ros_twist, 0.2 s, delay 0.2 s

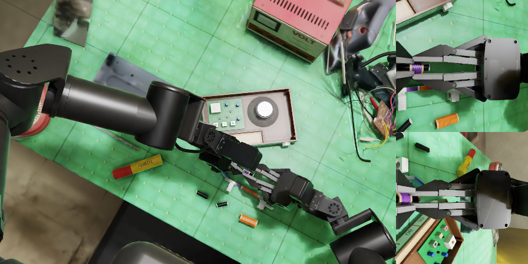R 321 -47 53, 0 92 -40, 100 -1 0, 17. L 321 -13 55, 0 -59 -80, -100 0 0, 10. Camera 202 35 1059, 14 8 -99, 48 -88 0

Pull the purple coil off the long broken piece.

right_twist: {linear: {x: 0.000, y: -0.071, z: 0.001}, angular: {x: 0.00, y: 0.00, z: 0.00}}
right_gripper: {position: 0.000}
left_twist: {linear: {x: -0.005, y: -0.001, z: 0.000}, angular: {x: 0.00, y: 0.00, z: 0.00}}
left_gripper: {position: 0.000}
